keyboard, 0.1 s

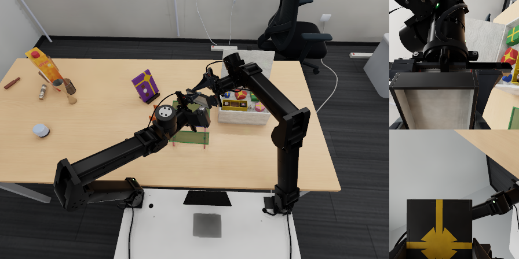R -2 620 520, -93 20 -30, 29 90 -32, 50. L 11 604 487, 65 6 76, 29 90 -32, 50. Camera 905, -1 86 51, 100 2 0

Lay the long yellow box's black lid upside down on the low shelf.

R> x8 L> x7
